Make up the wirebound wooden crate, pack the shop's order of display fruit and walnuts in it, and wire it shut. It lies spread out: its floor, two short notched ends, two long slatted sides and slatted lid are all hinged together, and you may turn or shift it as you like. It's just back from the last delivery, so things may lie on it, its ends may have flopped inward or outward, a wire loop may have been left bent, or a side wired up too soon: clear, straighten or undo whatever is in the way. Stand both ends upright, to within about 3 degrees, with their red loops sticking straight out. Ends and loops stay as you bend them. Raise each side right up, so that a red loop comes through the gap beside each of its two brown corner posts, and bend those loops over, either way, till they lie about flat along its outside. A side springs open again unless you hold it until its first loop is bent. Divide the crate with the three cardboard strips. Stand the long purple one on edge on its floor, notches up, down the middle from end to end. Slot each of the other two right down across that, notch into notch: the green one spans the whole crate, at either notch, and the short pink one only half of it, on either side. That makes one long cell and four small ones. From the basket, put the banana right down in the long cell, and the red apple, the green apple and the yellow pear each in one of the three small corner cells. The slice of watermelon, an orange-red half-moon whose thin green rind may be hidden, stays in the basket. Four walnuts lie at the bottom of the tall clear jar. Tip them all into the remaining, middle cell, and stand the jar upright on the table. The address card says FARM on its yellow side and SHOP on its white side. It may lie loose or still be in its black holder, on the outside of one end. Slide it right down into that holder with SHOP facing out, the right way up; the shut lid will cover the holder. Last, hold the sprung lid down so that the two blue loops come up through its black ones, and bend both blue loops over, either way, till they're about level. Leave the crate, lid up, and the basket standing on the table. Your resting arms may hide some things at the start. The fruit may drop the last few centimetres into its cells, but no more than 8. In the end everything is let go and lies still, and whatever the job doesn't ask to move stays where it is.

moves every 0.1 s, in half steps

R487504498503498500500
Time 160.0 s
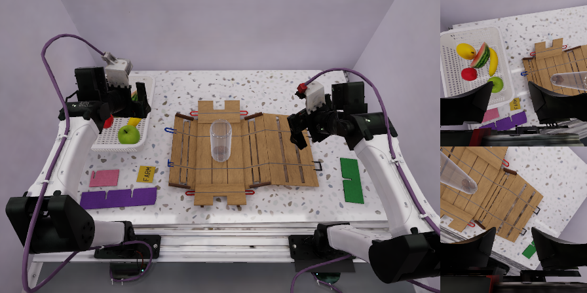C560 R566662355470574560584491553088 L436659379520560577598495479087

R475508495504498502500
R447516490510494505500
R427520488516494510500
R432508494520496512500
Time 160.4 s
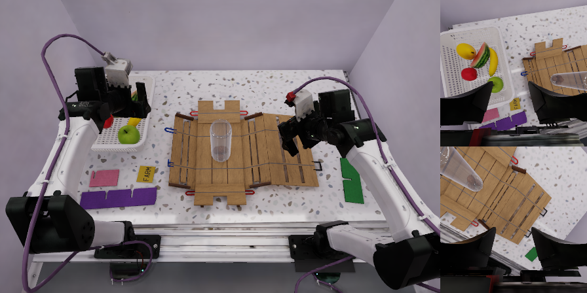C560 R559667351467575557581492558088 L436659379520560577598494479087

R430500501523498515500
R427498507525500518500
R414506504527498519500
R429502502523498518500
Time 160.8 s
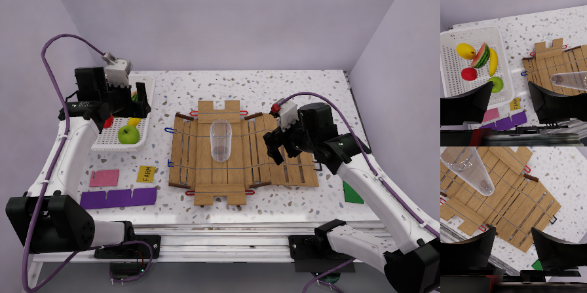C560 R547671349460570560578491562088 L436659379520560577598494479087

R431496508524500522500
R427492512526500525500
R413498505526498528500
R424494503522498526500
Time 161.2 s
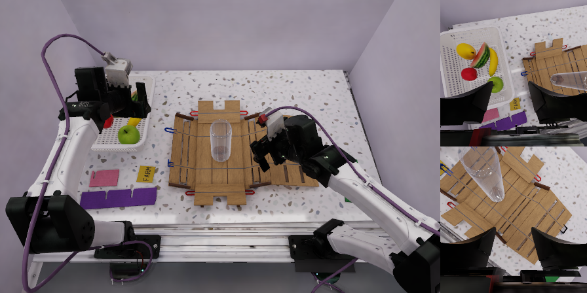C560 R537675346453563561575493565088 L436659379520560577598494479087

R424488509522498529500
R422488516523500530500
R417496513520498530500
R417504513515496527500
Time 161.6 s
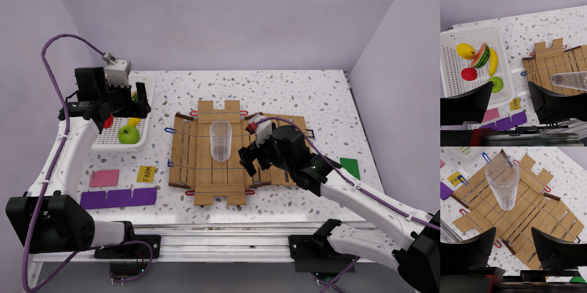C560 R526677345445555563573495568088 L436659379520560577598494479087

R431502521513500525500
R444496526514502522500
R457490523512502521500
R464490522511502517500
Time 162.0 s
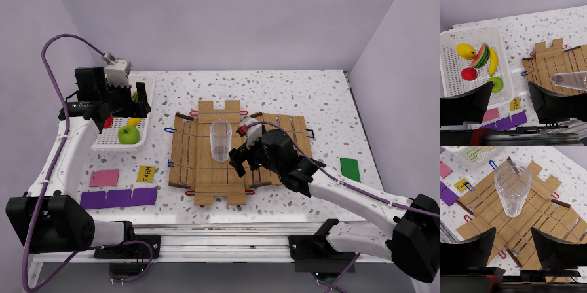C560 R519680347441550563572498569088 L436659379520560577598494479087

R472490523509504514500
R474494522506504510500
R477498519505502509500
R480492517505502509500
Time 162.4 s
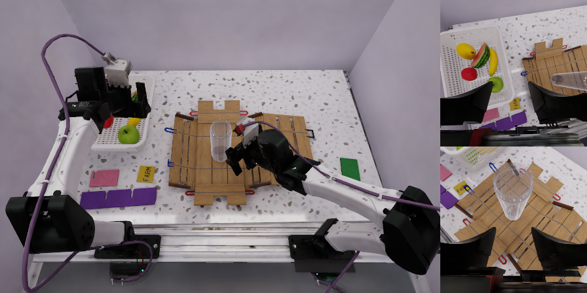C560 R516682349441549564573499569088 L436659379520560577598494479087

R479486518508502509500
R477484519508502509500
R477484519508502509500
R480480517508502509500
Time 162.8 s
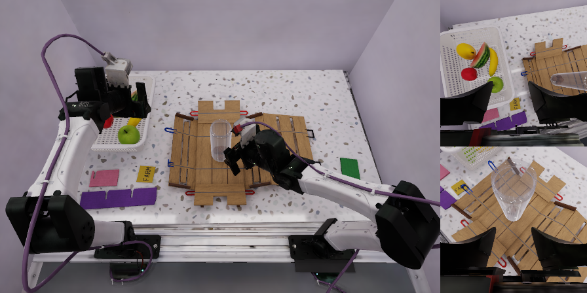C560 R515684350441550564573498569088 L436659379520560577598494479087

R482474515509502511500
R483468514509502511500
R485470513509502511500
R485472513507502512500
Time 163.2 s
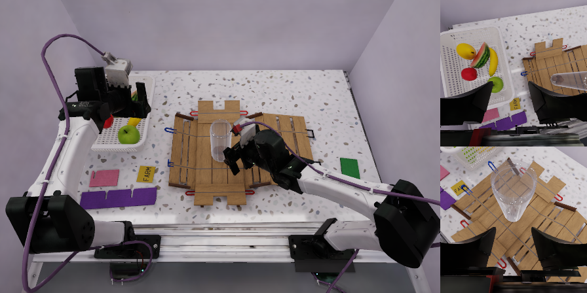C560 R515684351441549564573498569088 L436659379520560577598494479087

R485472513507502512500
R486472512506502510500
R486474512508502509500
R488476510508502509500
R488476510508502509500
R488476510508502509500
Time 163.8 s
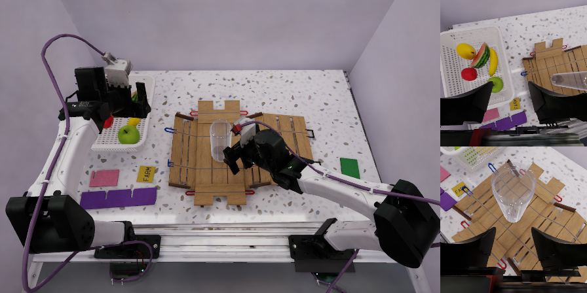C560 R515684351441548564573498568088 L436659379520560577598494479087

R488476510505502509500
R488476510505502509500
R489478509505500509500
R489478509506500508500
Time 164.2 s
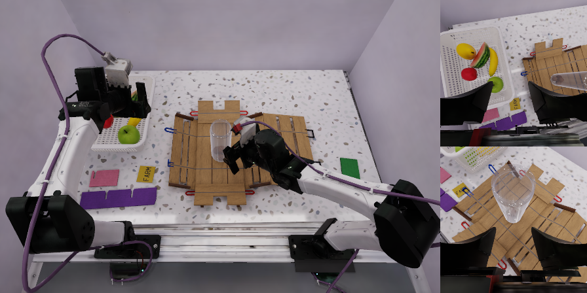C560 R515683351440547565573499568088 L436659379520560577598494479087

R489480509505500506500
R491480508505500506500
R491482508505500506500
R491482508505500506500
R491482508505500506500
R491482508505500506500
R491482508505500506500
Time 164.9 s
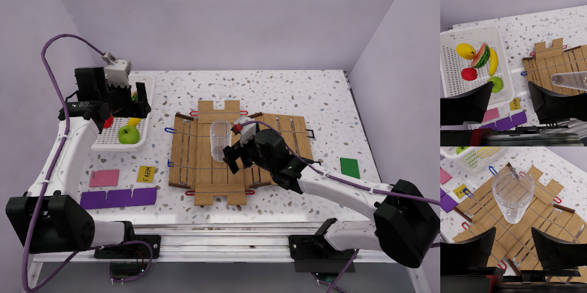C560 R514683351440546565573499568088 L436659379520560577598494479087

R491484505504500505500
R491486505
R493486504
R494486505
R494486505
R492486506
R491486508
R486486514
R481486518
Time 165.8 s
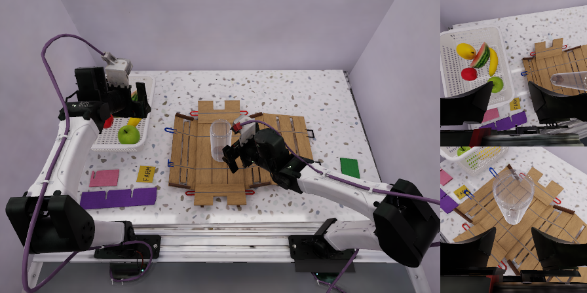C560 R514682352440546565573499568088 L436659379520560577598495479087

R474486528
R467484533
R461484541504500505500
R456484545505500506500
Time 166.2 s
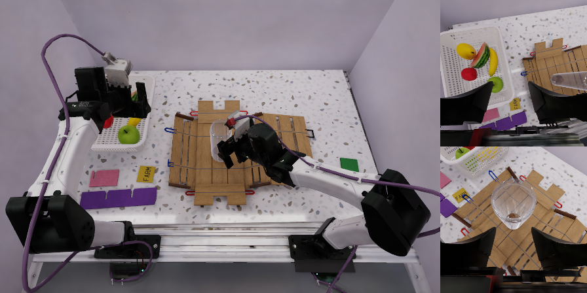C560 R510683356440547565573499568088 L436659379520560577598495479087

R456486545505500506500
R456486545504500505500
R463484539504500505500
R467484536504500505500
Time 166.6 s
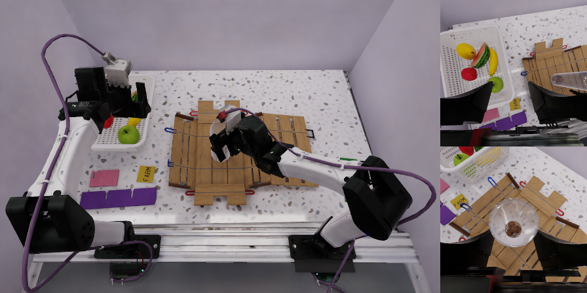C560 R504683362440547565573499568088 L436659379520560577598494479087

R477486525504500505500
R483488517
R489488512504500505467
R491486508504500505467
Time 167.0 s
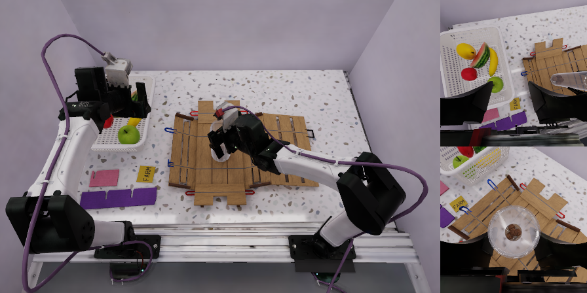C560 R503683364440547565573499568075 L436659379520560577598494479087

R491484508504500505476
R492484506504500505484
R492484506504500505484
R492484506504500505484
R492484506504500505490
R491482508504500505490
R494470508
R492460506
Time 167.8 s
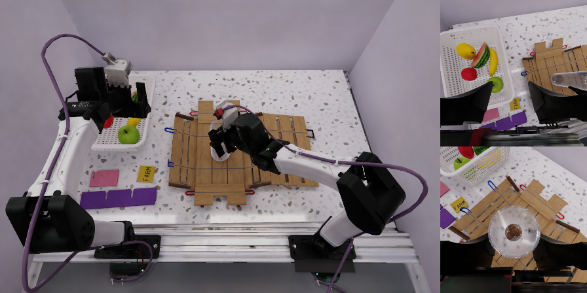C560 R502682364440546565573499568071 L436659379520560577598495479087

R505444509503504503490
R519434507500506503490
R550420513500514503490
R577408517501520504490
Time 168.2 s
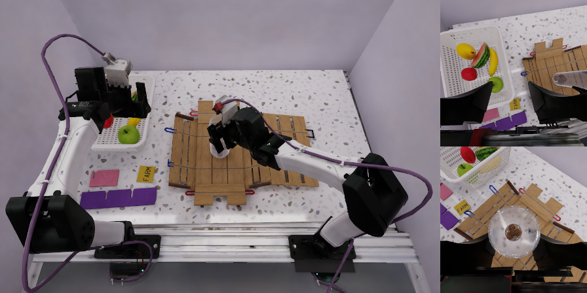C560 R503676365441546566574499567071 L436659379520560577598495479087

R599408524503526503490
R605418529503528503490
R602436524501526502490
R577460514497518500490
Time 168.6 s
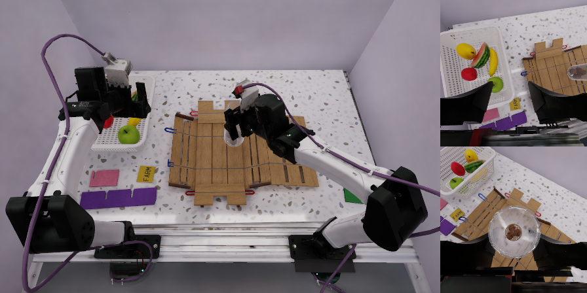C560 R517666370449544574582499558071 L436659379520560577598495479087

R577464514497520500490
R581460515498520501490
R592450519501524502490
R578450515503520503490
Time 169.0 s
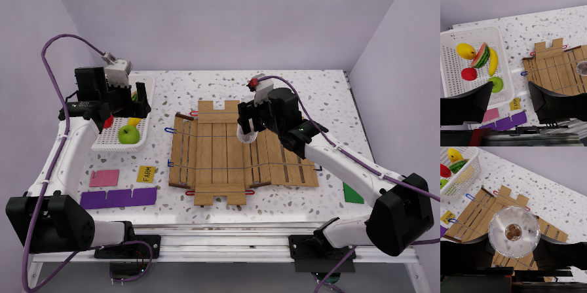C560 R528664374457547577587499549071 L436659379520560577598495479087

R577448514505518503490
R578454515504518505490
R594458518503522503490
R577460514503518503490
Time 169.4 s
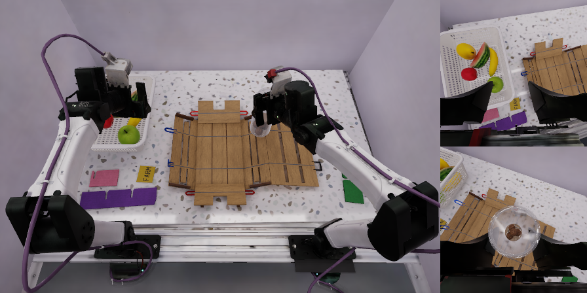C560 R540660378466546582592499538071 L436659379520560577598495479087

R574460511504518502490
R574460511504516502490
R589462516504520502490
R576462512504516502490
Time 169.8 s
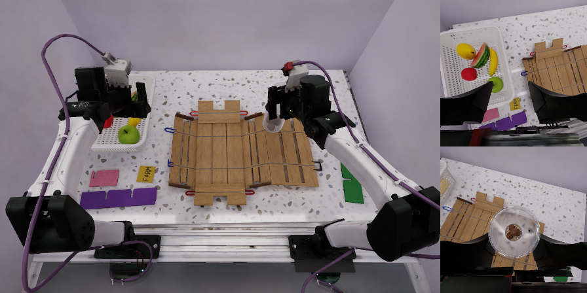C560 R552658381475547585596500528071 L436659379520560577598495479087

R574466511504516502490
R571470510504514502490
R587472516504518502490
R573474512506516500490
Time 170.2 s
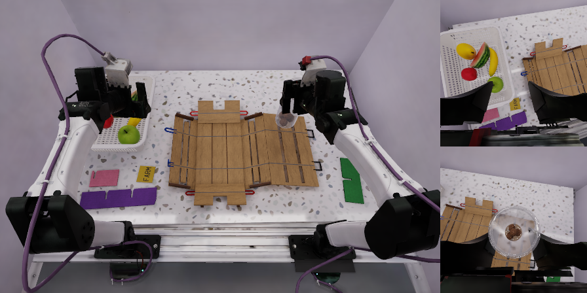C560 R564657384484546587598500518071 L436659379520560577598495479087

R571478513506514500490
R571486516503514500490
R586488522503518500490
R575490521504516499490
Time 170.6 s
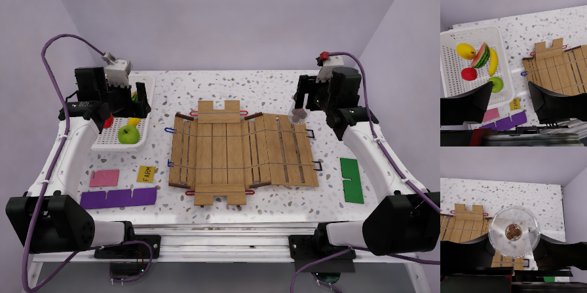C560 R574656386491546589600501509071 L436659379520560577598495479087

R571498522502514499490
R572502523504514499490
R585502530504518499490
R573496525506516498490
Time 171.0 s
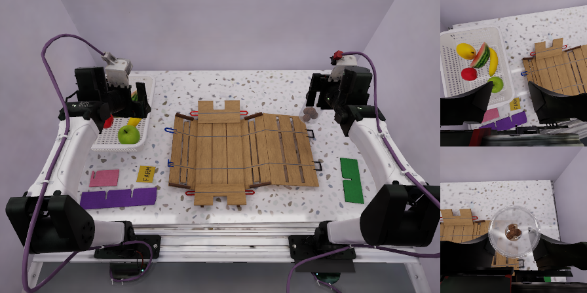C560 R587659389501548588600502497071 L436659379520560577598495479087

R570496527506514498490
R573494528509514498490
R588498533510518497490
R576496528509516498490
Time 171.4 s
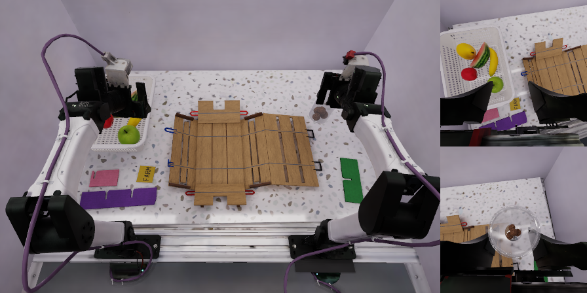C560 R598662392510548587599502488071 L436659379520560577598495479087

R573500528509516498490
R574500532510516497490
R589502535510520497490
R577500529509518495490
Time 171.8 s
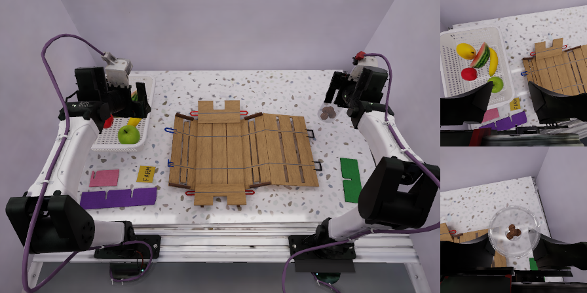C560 R606665395515548586598502482071 L436659379520560577598495479087

R577504526507518496490
R573504525510518497490
R577504526510518497490
R573514522510518497490
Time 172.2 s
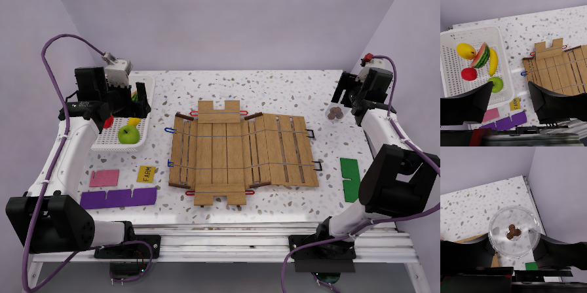C560 R617671398523549584596501473071 L436659379520560577598495479087

R561514519509514498490
R545508517510512497490
R532498513510508497490
R525500508509506498490
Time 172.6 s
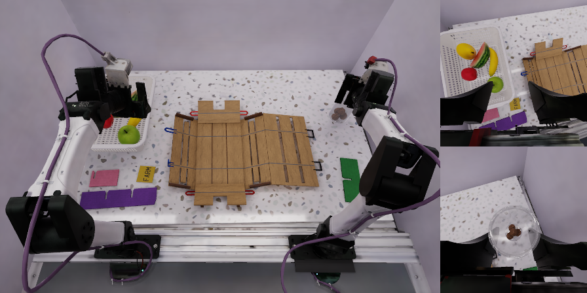C560 R622674400526547584595501470071 L436659379520560577598495479087

R521504503507506499490
R518514500504506499490
R516522497
R515528493
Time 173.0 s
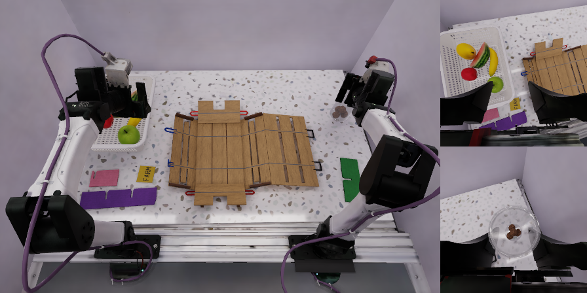C560 R622674401527545585595501469071 L436659379520560577598495479087

R515530493
R515526493
R513520494
R513516494
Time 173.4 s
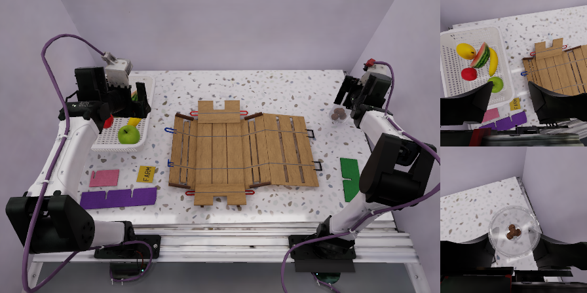C560 R622677401527546585595500469071 L436659379520560577598495479087

R515512493
R514512491
R514514491
R514514491
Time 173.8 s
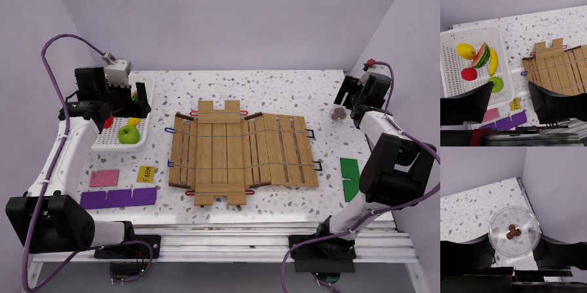C560 R623677401527545585595500469071 L436659379520560577598495479087

R514512491
R514512491
R514512491
R512510493
R506506495
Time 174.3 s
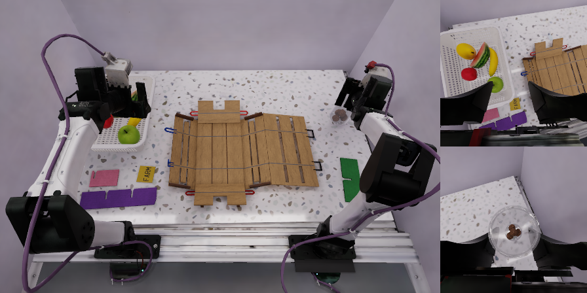C560 R624678400529546584595501467071 L436659379520560577598495479087

hold
hold
hold
R500502500
R500504500
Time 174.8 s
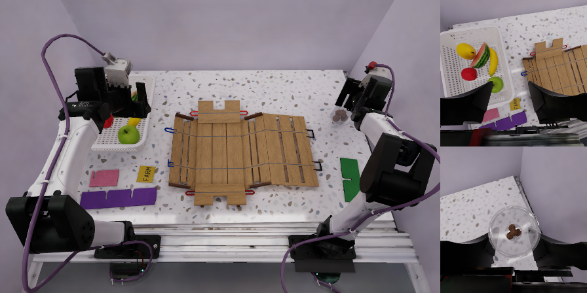C560 R624679400529545584594501467071 L436659379520560577598495479087

R500510500
R500514500
R500522500
R500526500
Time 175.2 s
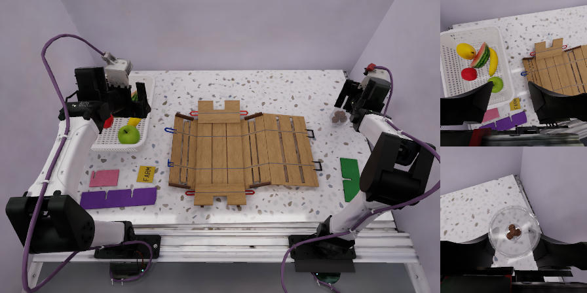C560 R624681400529546584594501467071 L436659379520560577598495479087

R501526502
R501522502
R501518504
R503514503
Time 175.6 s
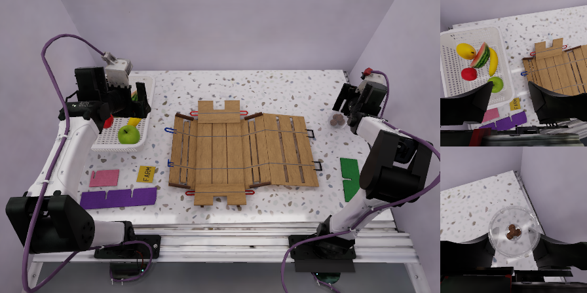C560 R624685400529546584594501467071 L436659379520560577598495479087

R503508503
R501506502
R500506500
R502508499
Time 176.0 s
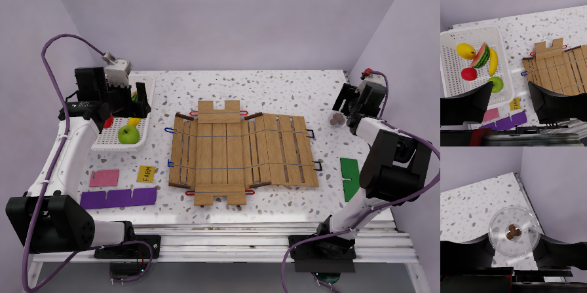C560 R624685401529544585594501467071 L436659379520560577598495479087

R498506494498500501517
R495506488498500501517
R491506471498500501515
R485502455
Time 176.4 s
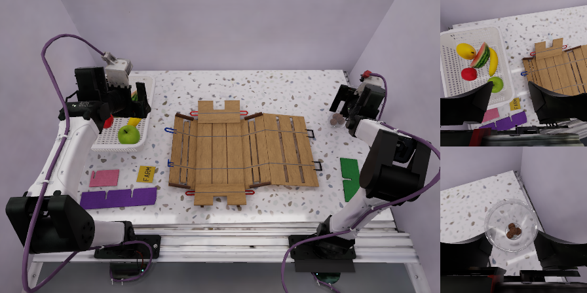C560 R624688399529546584594501467086 L436659379520560577598495479087

R477490433
R471464422
R461450420505496503500
R453454422502494506500
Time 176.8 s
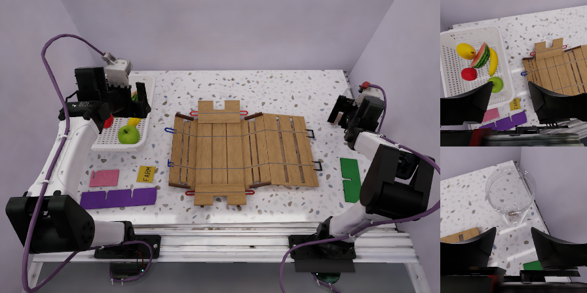C560 R620686387529546584594501467086 L436659379520560577598495479087

R456472438499494508500
R442496437489492515500
R425512435481488521500
R410516430477484525500
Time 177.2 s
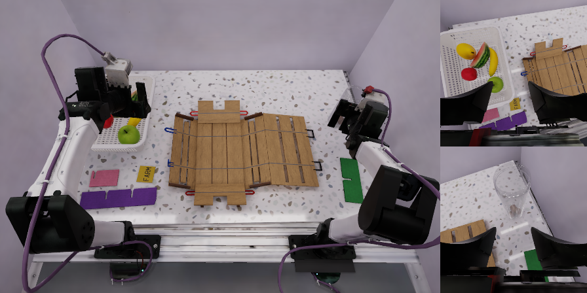C560 R615683379527547584594505467086 L436659379520560577598495479087

R400514428475482526500
R396514426474482525500
R396520423472482526500
R415526433474486522500
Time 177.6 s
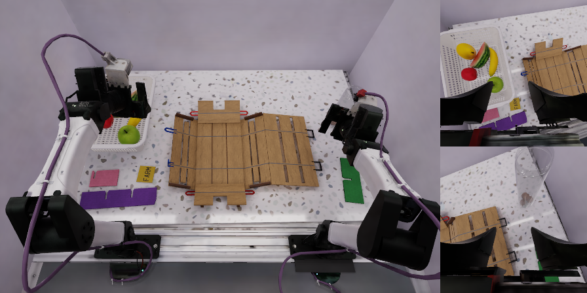C560 R603681372517554582595511473086 L436659379520560577598495479087

R417528429471488522500
R415526427469488519500
R405524421469486519500
R422518429473490515500
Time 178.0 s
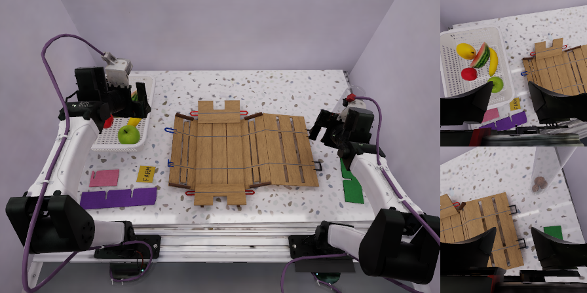C560 R592683365508562578596517477086 L436659379520560577598495479087

R428518427473492512500
R427522423471494509500
R419524416468492509500
R435520426472494508500
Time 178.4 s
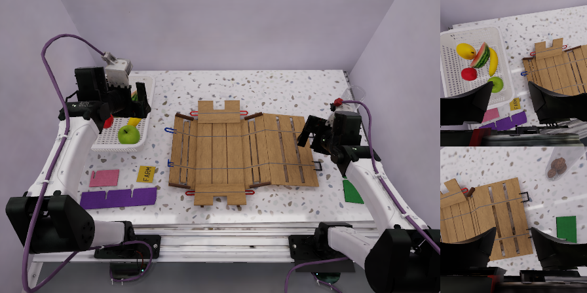C560 R580683358500568574596520482086 L436659379520560577598495479087

R441518424473496505500
R443516423473498502500
R430514417472496500500
R442510428476496499500
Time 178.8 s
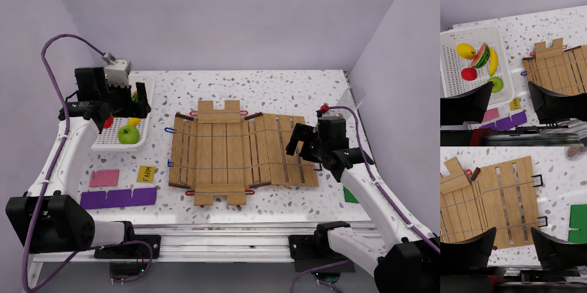C560 R569685350495574567597520484086 L436659379520560577598495479087

R451506429479500497500
R452502431481502495500
R443496426481500493500
R453494438485500494500
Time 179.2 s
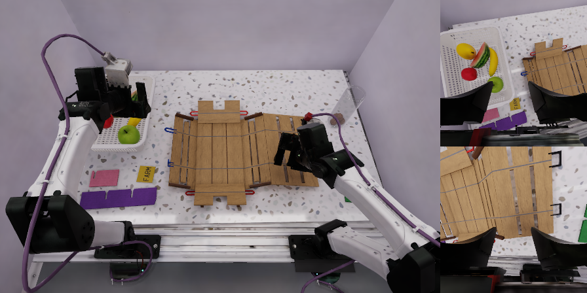C560 R559686342493579561597519487086 L436659379520560577598495479087

R458492441485502492500
R460496437487504490500
R449496430486502486500
R460500440487500488500
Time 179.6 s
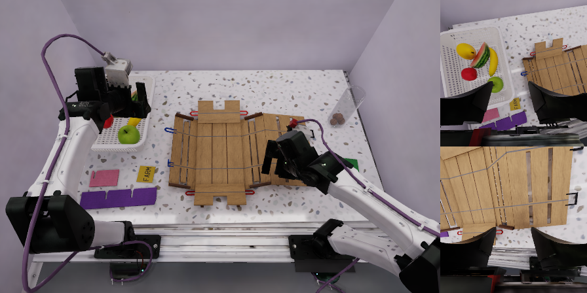C560 R548686334491581558598517491086 L436659379520560577598495479087

R468502443487504485500
R468502443489504483500
R457498437492502481500
R466496445494500484500
